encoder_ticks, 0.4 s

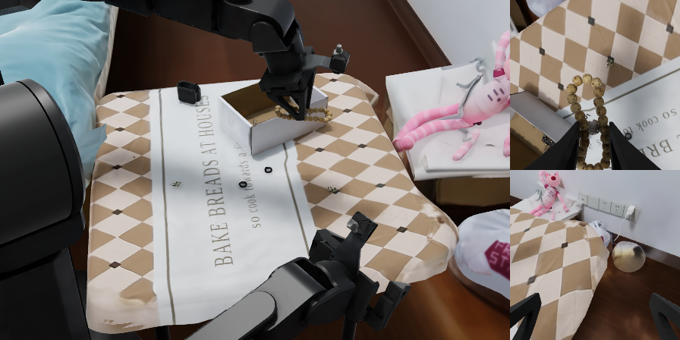R joints 5 11 -6 -104 -11 3 32, 436 -280 70, 92 0 -39, 0 -100 1, 99. L joints 77 -17 -92 75 74 1 -65, 540 -1 152, 24 -20 -95, -85 -51 -11, 27. Camera -76 -633 764, 48 59 -65, 77 -63 0
2107,2170,1985,864,1919,2082,2417,99,2926,1859,1003,2901,2885,2063,1312,27

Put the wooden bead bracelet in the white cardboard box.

2107,2170,1985,864,1919,2082,2417,99,2930,1773,1007,2765,2791,1817,1398,0
